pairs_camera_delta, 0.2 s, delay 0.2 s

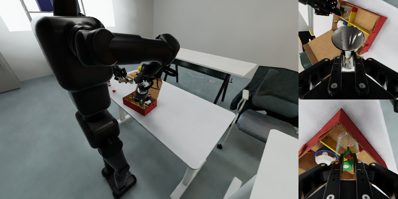R -59 24 879, -10 50 86, -98 11 -18, 21. L -180 -148 947, 69 70 20, -66 49 58, 22. Camera 602, 1 -82 -58

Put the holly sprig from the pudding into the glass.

R: position x=+1 y=+0 z=+0 rotation rx=+0.0 ry=+0.1 rz=+0.0 grip=+19 | L: position x=+7 y=+14 z=-18 rotation rx=+6.9 ry=+9.4 rz=+4.5 grip=-22
